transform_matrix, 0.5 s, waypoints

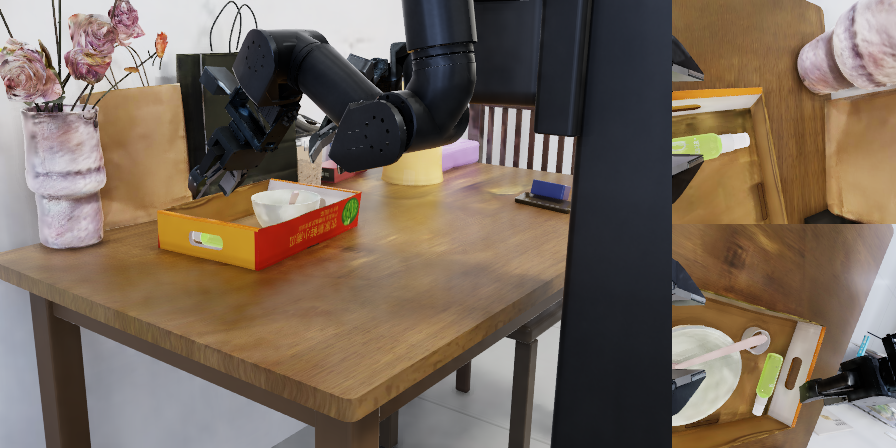R 365 -39 136, -1 75 -66, 93 25 28, 54. L 415 207 117, 63 7 -77, -1 -99 -10, 59. Camera -532 1043 395, 61 -75 -26, -78 -63 0
right matrix: -0.373 0.928 -0.005 0.365 0.614 0.251 0.748 -0.039 0.695 0.276 -0.664 0.136; gripper: 0.054
left matrix: 0.776 -0.015 0.631 0.415 -0.077 -0.995 0.071 0.207 0.626 -0.103 -0.773 0.117; gripper: 0.059

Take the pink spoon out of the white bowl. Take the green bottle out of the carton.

right matrix: -0.646 0.686 -0.334 0.374 0.483 0.706 0.517 0.028 0.591 0.173 -0.788 0.134; gripper: 0.042
left matrix: 0.823 0.061 0.565 0.404 -0.026 -0.989 0.145 0.163 0.568 -0.134 -0.812 0.113; gripper: 0.048
